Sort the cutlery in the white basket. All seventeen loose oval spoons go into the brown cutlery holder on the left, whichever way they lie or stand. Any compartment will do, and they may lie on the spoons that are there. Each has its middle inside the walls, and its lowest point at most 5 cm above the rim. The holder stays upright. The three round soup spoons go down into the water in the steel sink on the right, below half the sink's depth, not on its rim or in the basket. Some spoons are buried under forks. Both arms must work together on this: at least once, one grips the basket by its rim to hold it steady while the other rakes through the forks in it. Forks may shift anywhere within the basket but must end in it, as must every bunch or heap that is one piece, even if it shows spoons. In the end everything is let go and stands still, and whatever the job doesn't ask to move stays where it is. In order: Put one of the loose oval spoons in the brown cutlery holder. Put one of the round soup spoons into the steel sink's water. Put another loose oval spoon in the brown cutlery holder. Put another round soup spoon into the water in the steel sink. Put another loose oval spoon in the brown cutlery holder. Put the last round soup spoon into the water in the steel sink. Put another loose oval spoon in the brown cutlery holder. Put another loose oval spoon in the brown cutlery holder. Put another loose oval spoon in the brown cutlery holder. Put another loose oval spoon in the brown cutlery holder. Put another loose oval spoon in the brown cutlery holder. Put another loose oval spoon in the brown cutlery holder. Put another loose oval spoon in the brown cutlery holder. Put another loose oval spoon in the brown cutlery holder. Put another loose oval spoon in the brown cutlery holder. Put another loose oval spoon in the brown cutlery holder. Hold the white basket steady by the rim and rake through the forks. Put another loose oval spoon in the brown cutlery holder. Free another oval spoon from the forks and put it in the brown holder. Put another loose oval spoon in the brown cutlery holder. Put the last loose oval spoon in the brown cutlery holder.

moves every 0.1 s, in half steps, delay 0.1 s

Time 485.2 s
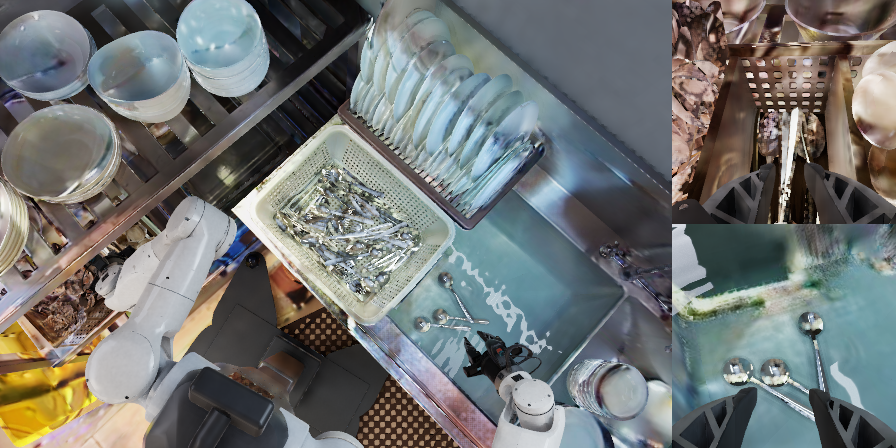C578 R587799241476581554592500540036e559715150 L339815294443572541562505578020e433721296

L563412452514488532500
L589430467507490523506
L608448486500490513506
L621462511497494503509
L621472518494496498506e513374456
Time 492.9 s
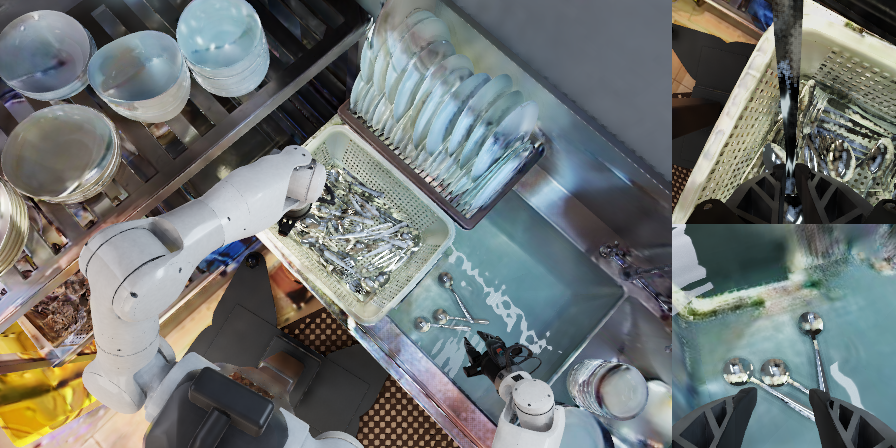C578 R587799241476581554592500540036e559715150 L470756310490600500536503593005e427651266

L395508450502542511495
L384516450506538515495
L380532455508528520495
L379544459510520527495
L381558466514510534495
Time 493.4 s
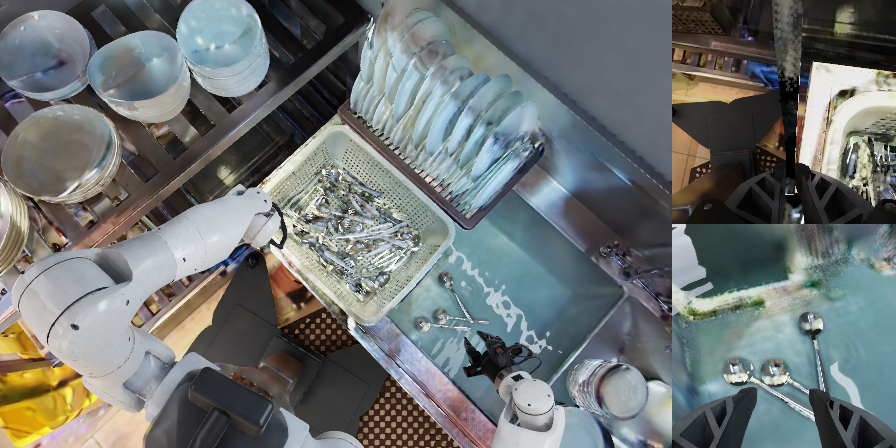C578 R587799241476581554592500540036e559715150 L441761300477596512562505579005e419644257

L382564473517502537495
L382568475517498537495
L384570476517496537495
L384572474518496540495
L386570474518496540495
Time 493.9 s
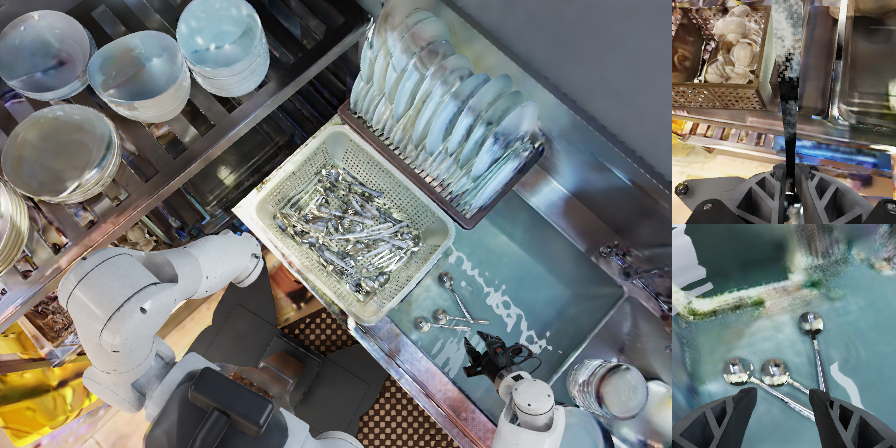C578 R587799241476581554592500540036e559715150 L413778296447580529558508581005e432652262

L381562470514494539495
L377552469514494539495
L375536464511490535495e574616548
L374524460507488534495e567616533
L376506462511490529495
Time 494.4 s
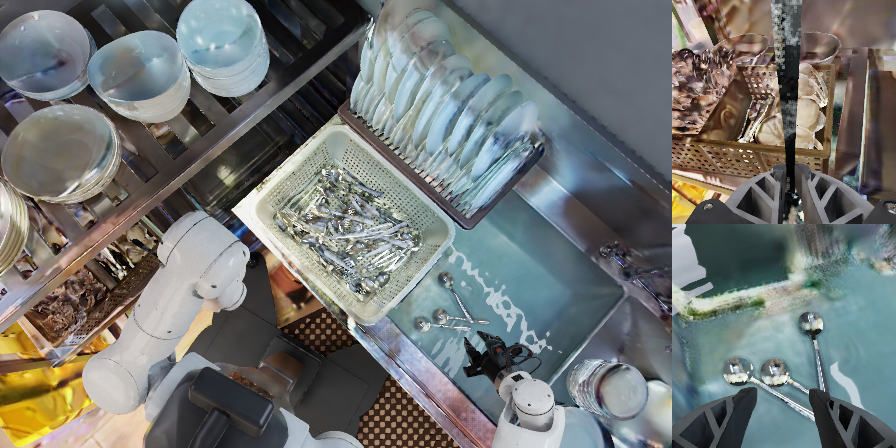C578 R587799241476581554592500540036e559715150 L381790289423554533547514587005e449678278

L375496458511492525495
L379490464510500520495
L382490473512506515495
L396492495510514508495e466600544
L410494512508520503495e450592542
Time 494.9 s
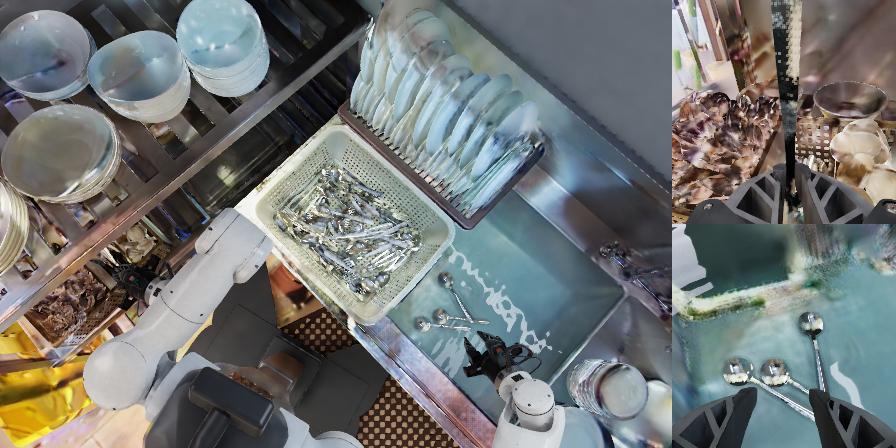C578 R587799241476581554592500540036e559715150 L352789285418539542548508587005e451704286

L429504516505520497495
L445510513502518494495
L466526512498516489495
L479538506492512485495
L488552504487510481495
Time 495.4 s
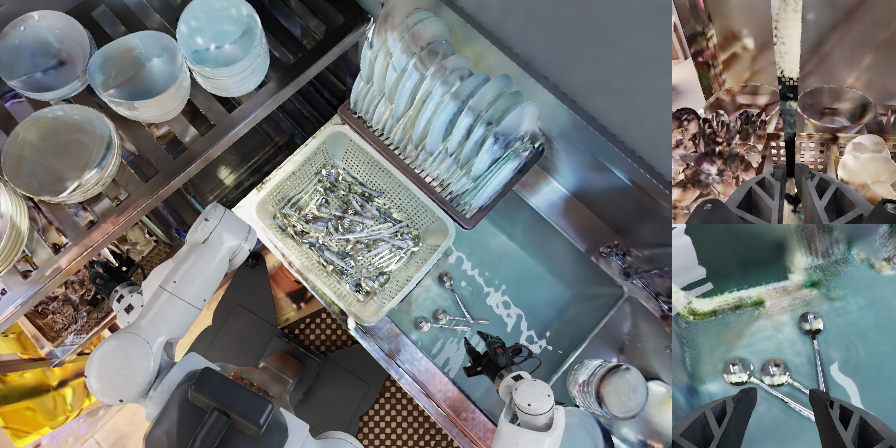C578 R587799241476581554592500540036e559715150 L341793289428544554561503579005e442720293

L491560503484510478495
L492560504484506478495
L491556503483500482495
L492548504484498484495
L492542504487498487495
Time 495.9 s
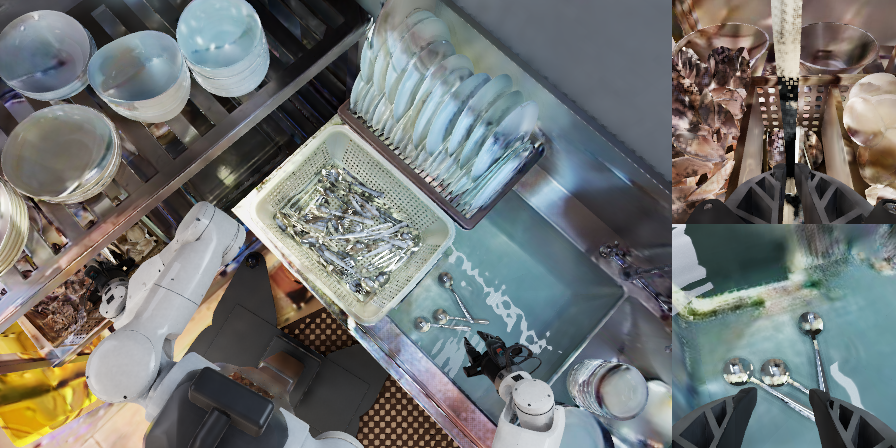C578 R587799241476581554592500540036e559715150 L340809290442566549565502576005e435725295

L493536502489496490495e496512499
L496532501488496492495e498510499
L497526501490500492495
L497522503494500494495
L494518498493498496495
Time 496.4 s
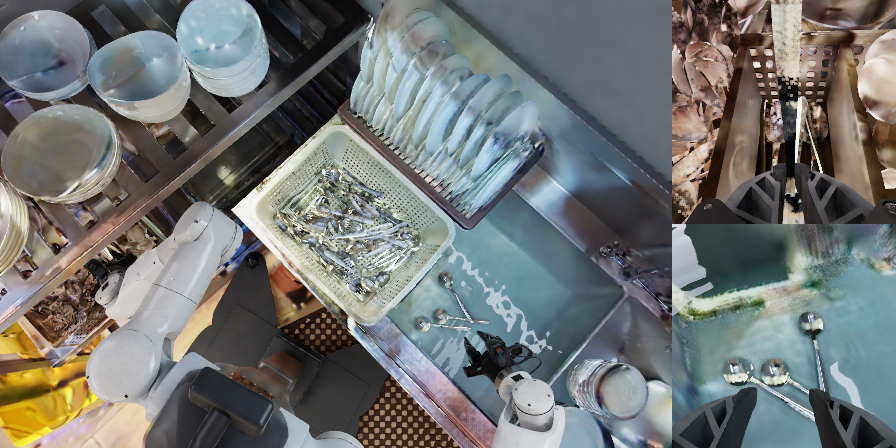C578 R587799241476581554592500540036e559715150 L339817291447574541564503577005e433726295

L496518499493498496495
L496510499
L497504497
L499502496
L499502496
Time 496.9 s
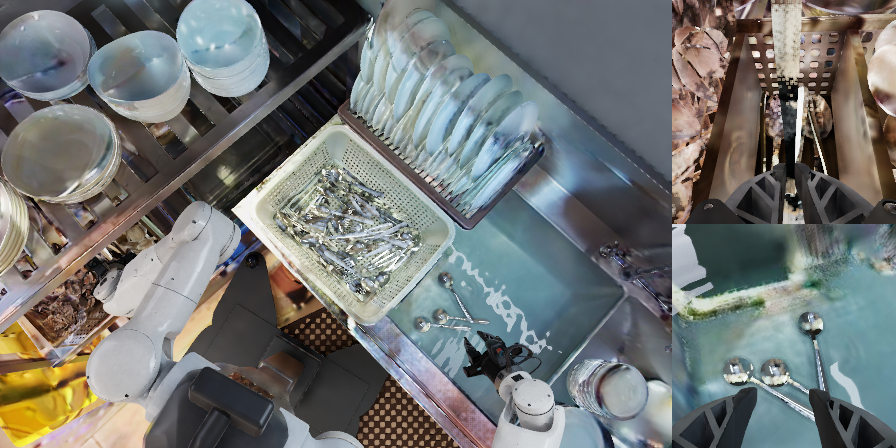C578 R587799241476581554592500540036e559715150 L338819291448576538563504577006e433727296

L499502496
L499502496
L499502496
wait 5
L500500500500500500516
L500500500500500500516
L500498500500500500512
hold
hold
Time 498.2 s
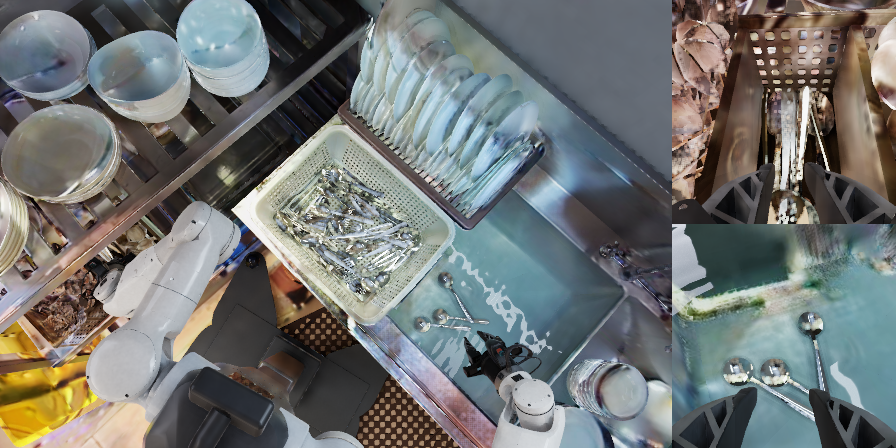C578 R587799241476581554592500540036e559715150 L339820290448577538564504577020e433727296

hold
hold
L510472495507498511500
L522446486514494522500
L546426475514492528500
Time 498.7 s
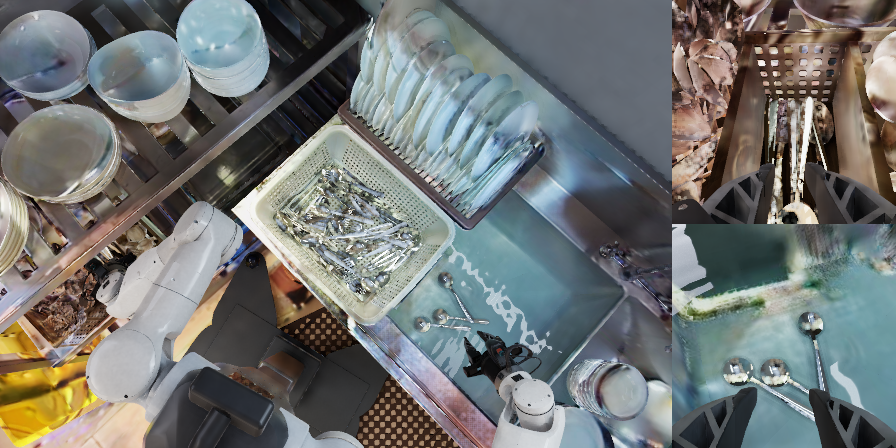C578 R587799241476581554592500540036e559715150 L340815290443572540562505578020e436724294

L558412473514490532500
L585428486507490523506
L604446499500490513506
L616460518499494504508
L619470521496496499506e509368461
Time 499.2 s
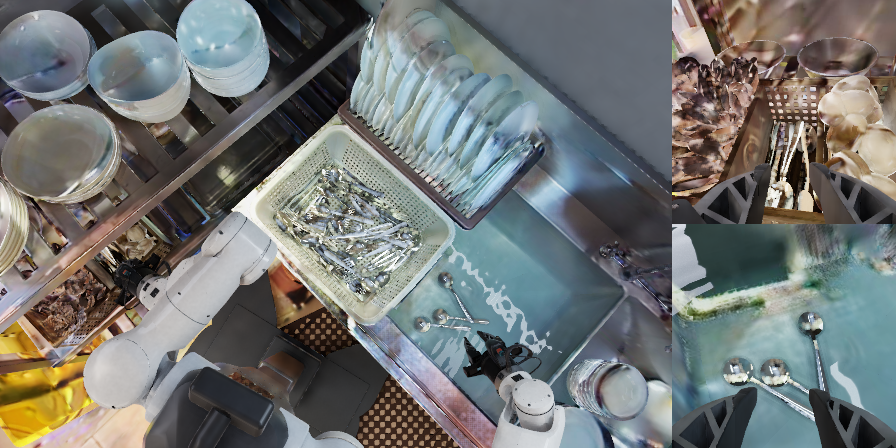C578 R587799241476581554592500540036e559715150 L362797287426556538552512585028e455700282

L621472524497500495508e480370472
L623472524499500489505
L619464523498500489505
L618458527496502486500e458398456
L616452526495502484500e441400461
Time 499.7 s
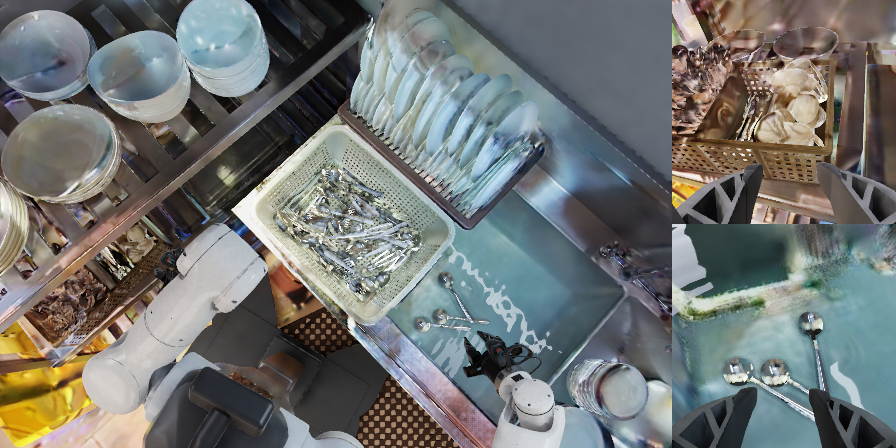C578 R587799241476581554592500540036e559715150 L392788292430562534553513584037e452671269

L615448522494500481500
L612442523494500479500
L611440521495500477500
L609436520493500477500
L611436521493502477500e443458468
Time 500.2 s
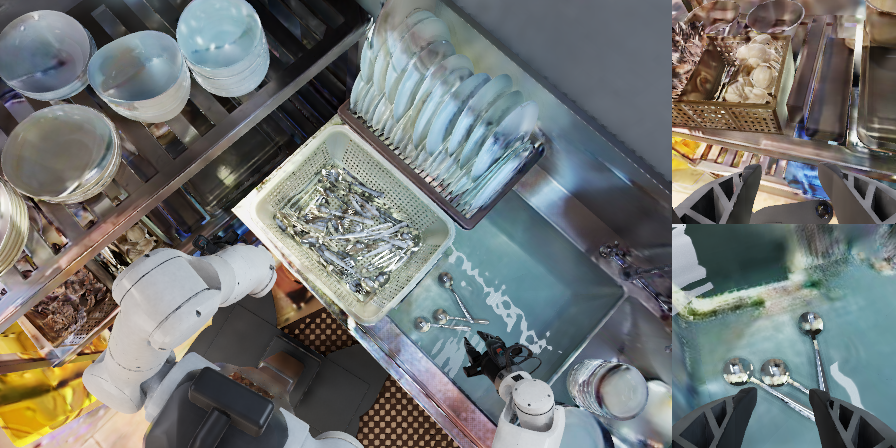C578 R587799241476581554592500540036e559715150 L420774295442576528554511583037e440652257

L614440519493502477500e453472484
L616446514493500477500
L622460507493500477500
L626472500492500478500
L627490488494500481500
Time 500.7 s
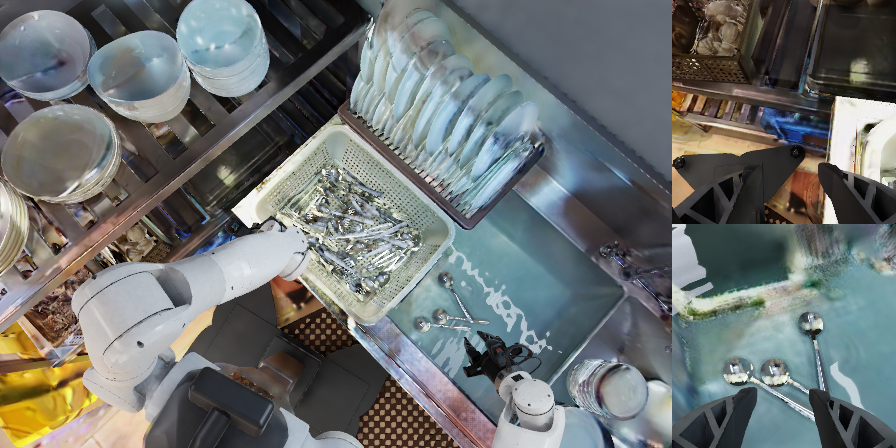C578 R587799241476581554592500540036e559715150 L446762297456587523556507583037e433647253

L627504481495502484500
L621518473494502485500e535530535
L620526471494500485500e535538539
L618530468492500485500
L621530467494500485500
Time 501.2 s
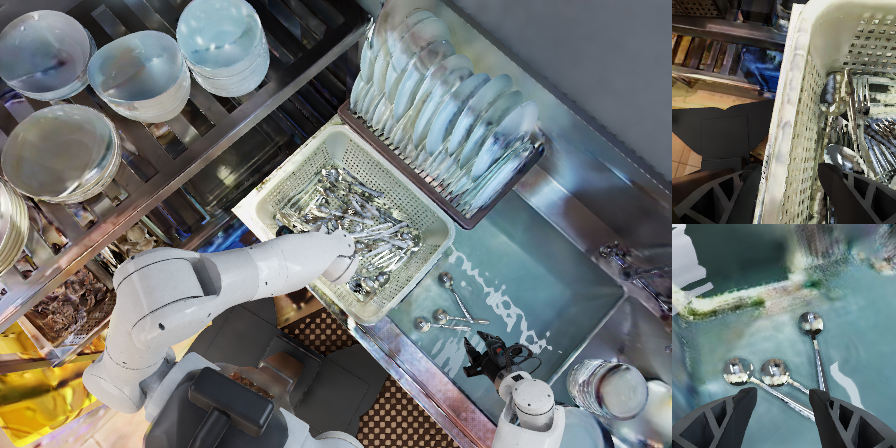C578 R587799241476581554592500540036e559715150 L480767290470594517557503582037e443655260

L618530468494500485500
L618530468494500485500e550556521
L611528470494500487500e545558522
L603526471494500487500
L579518478497500491500
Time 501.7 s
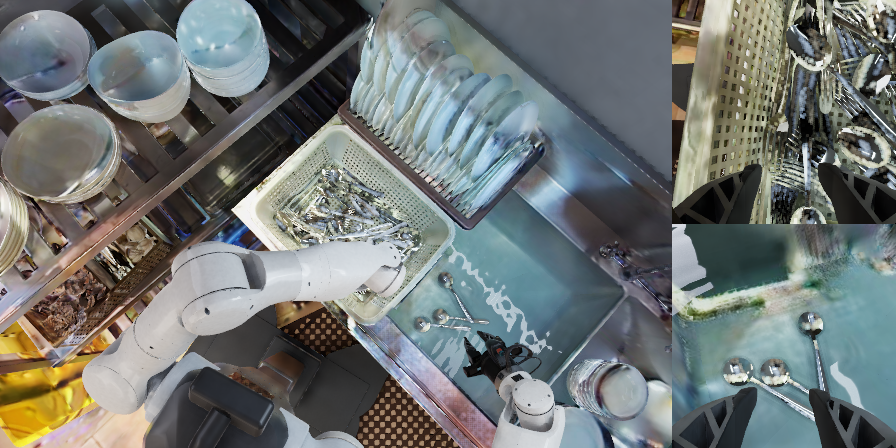C578 R587799241476581554592500540036e559715150 L508774282481598512558501582037e455667263

L561514483498500493500
L533506490e511522510
L509502497e500510513
hold
hold
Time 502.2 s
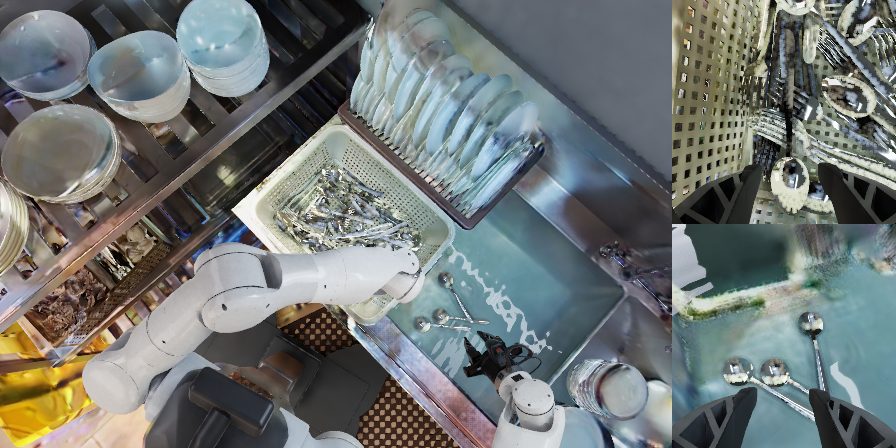C578 R587799241476581554592500540036e559715150 L516776280484598512558500581037e458673265

hold
L484512511497500497483
L466522525496500494483
L452530528495500496490
L451532526494500498500
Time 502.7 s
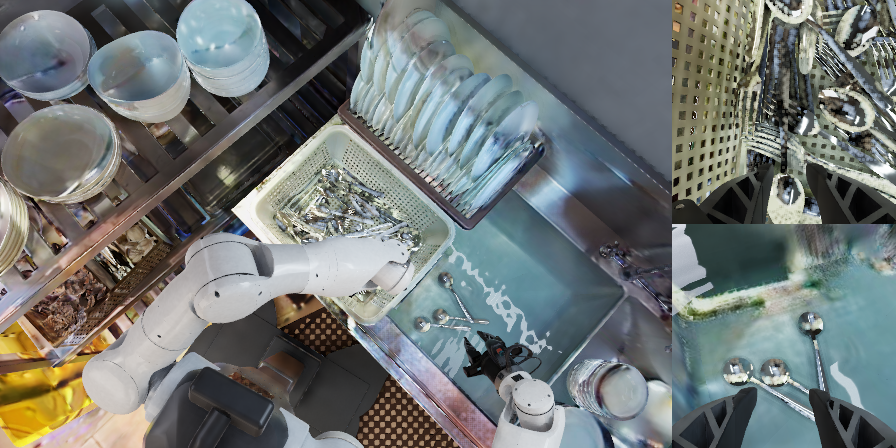C578 R587799241476581554592500540036e559715150 L511779285488599510558499581021e454672269

L453530526494500498500
L453528526497500497500
L463538521
L472550514496500499500e485526533
L484542503e493526527
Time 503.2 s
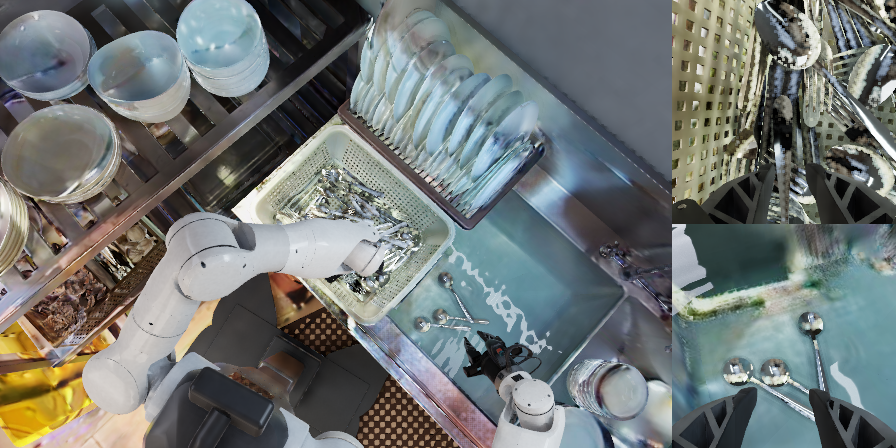C578 R587799241476581554592500540036e559715150 L502788291491599507558500581021e448673277

L492530499
L498518499
L498512499
L499504502502500501479
L500502500502500501479
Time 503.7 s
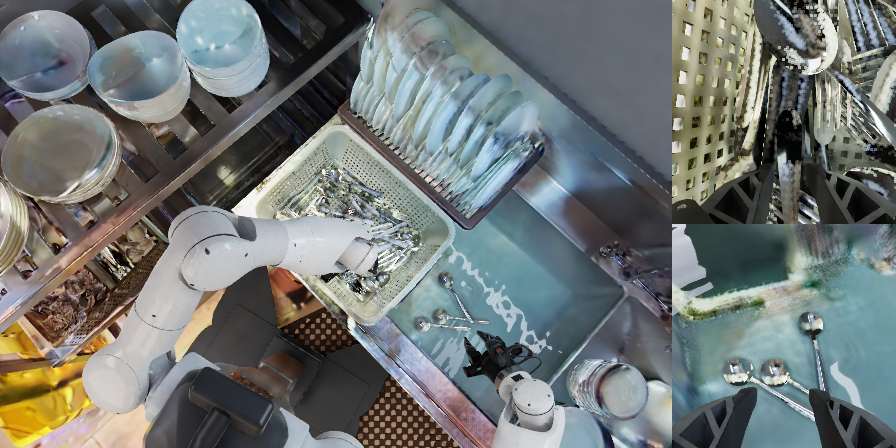C578 R587799241476581554592500540036e559715150 L501793291491599506558500582010e448677280

L500502500500500500490
L500500500500502500490
L500500500500500500490
L500488500
L500478500
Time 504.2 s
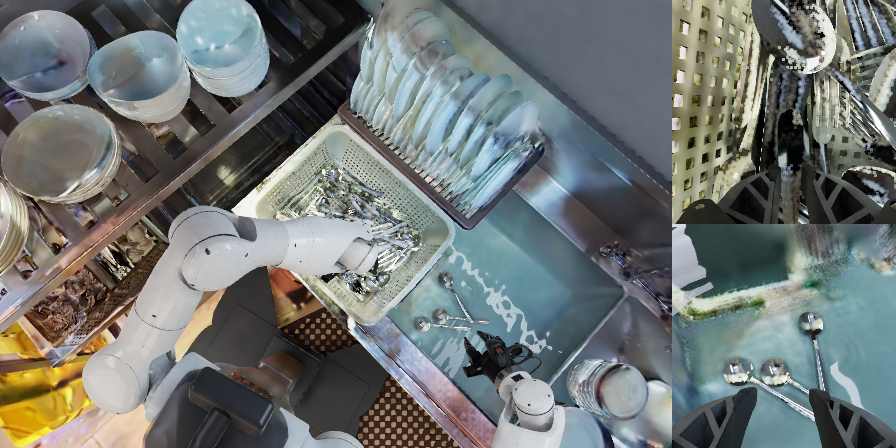C578 R587799241476581554592500540036e559715150 L501792291491599506558500582010e447676280

L500450500
L498430499
L486414523502502501490
L471410541
L458416562504502501490
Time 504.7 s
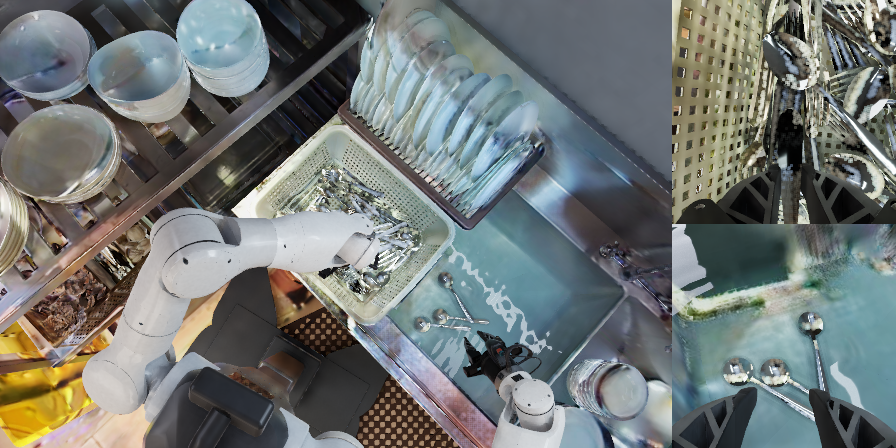C578 R587799241476581554592500540036e559715150 L498774295490599506558501581010e442667276

L450430572506502502490
L449440569503502503490
L456444563
L466456552504502501490
L473466542
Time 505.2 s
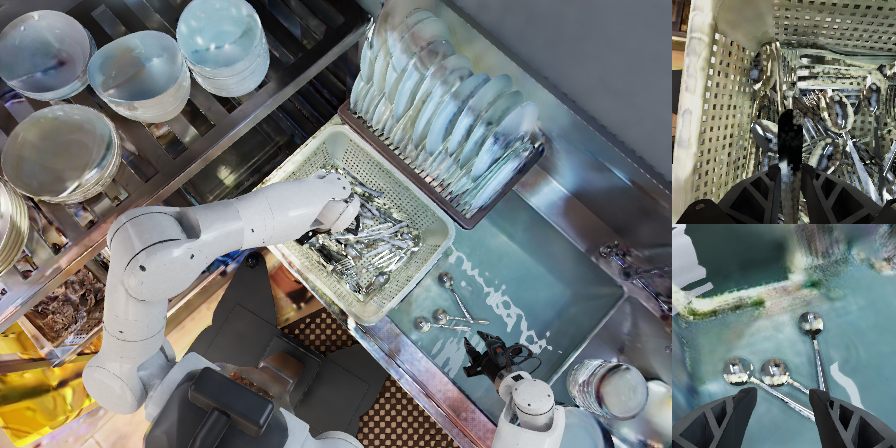C578 R587799241476581554592500540036e559715150 L486760311488599509560500580010e433660275

L487482519
L497492509
hold
hold
L468492489503502505490
L436486476505504510490
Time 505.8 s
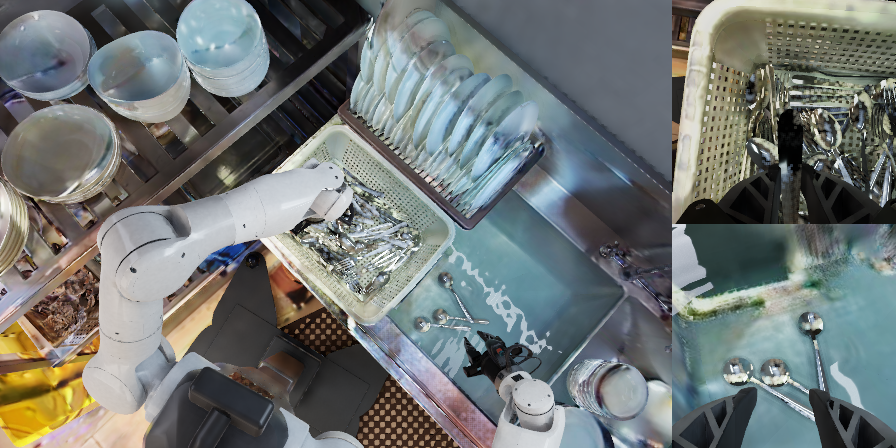C578 R587799241476581554592500540036e559715150 L483757313488599510561500579010e429657274

L403482463506504513490
L386480455508504515490
L378490455509504518490
L376500454510504520490
L377520458511502525490
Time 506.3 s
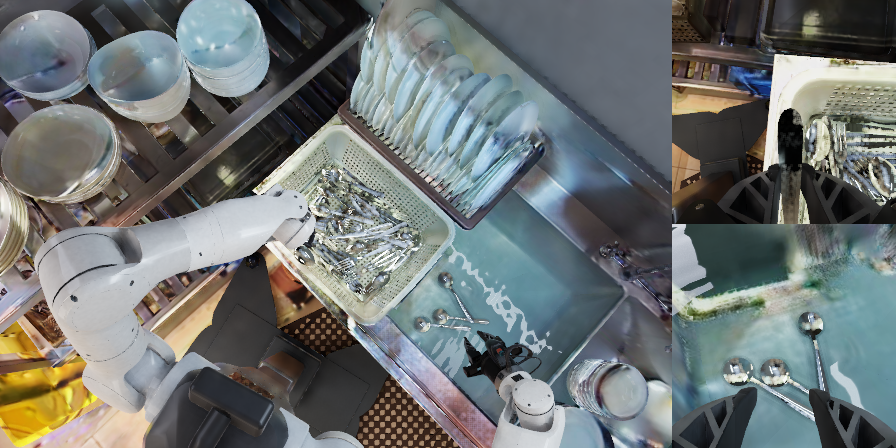C578 R587799241476581554592500540036e559715150 L458753304476595518564502577010e417648264

L379534465511500525490
L383552471510498527490
L388564477512496527490
L389572477511496529490
L390574476509494528490
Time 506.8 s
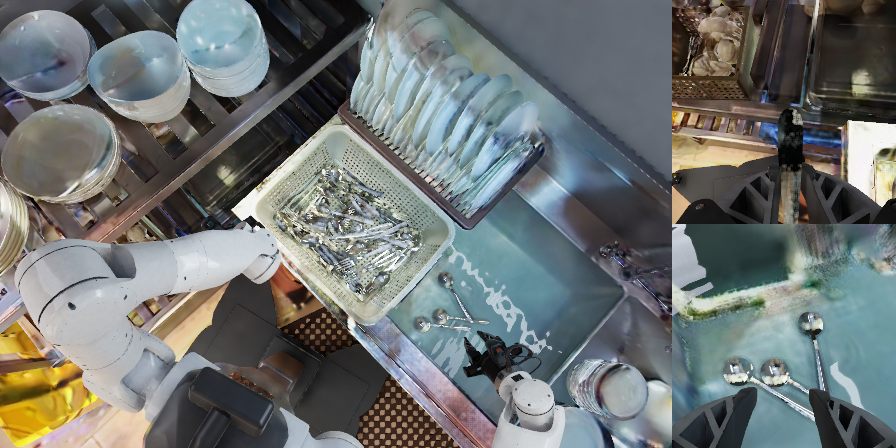C578 R587799241476581554592500540036e559715150 L426766298454584529561506579010e418648263

L391576478509494528490e581540540
L391576478511494529490e594556547
L387564479514496532490
L384556474514496532490
L382536469516494535490e581602548
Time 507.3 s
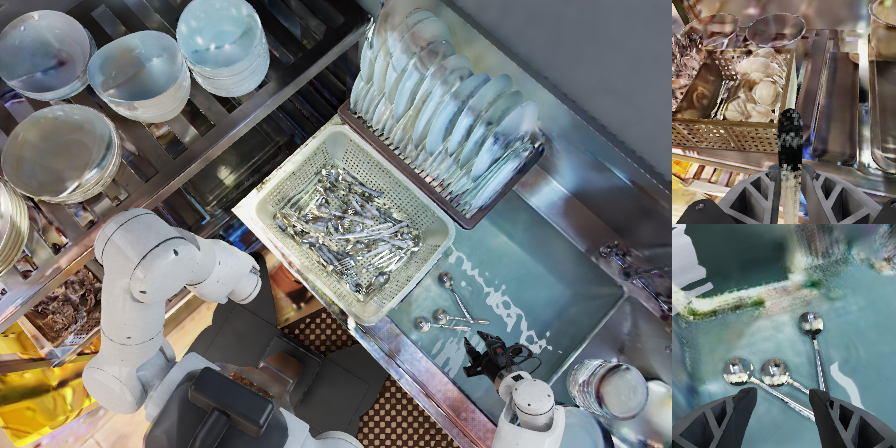C578 R587799241476581554592500540036e559715150 L399784294433564537555509583010e436664275

L379516465518492540490e612608512
L387490472523496539490
L394474471524498536490
L398458470526502534490e578614476
L401450469526504536490
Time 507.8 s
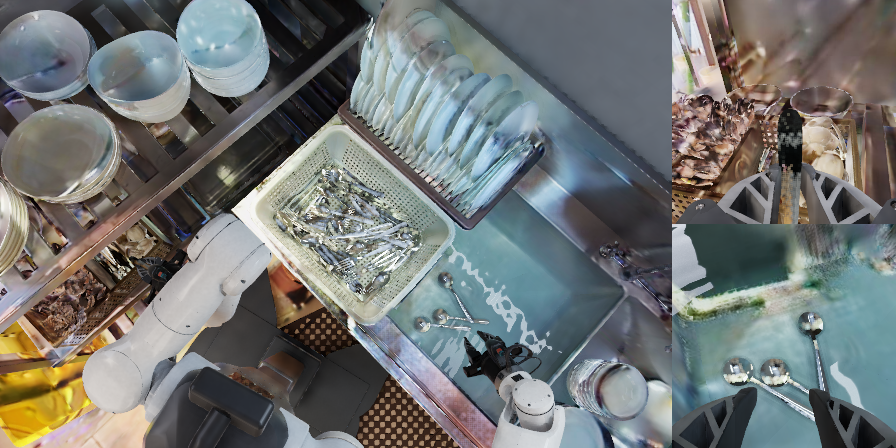C578 R587799241476581554592500540036e559715150 L373782287416534543547506588010e455689279

L401456479523510531490
L403466495521518524490e492644516
L414478511512524515490e457624540
L426492519504524506490
L441504524502524501490
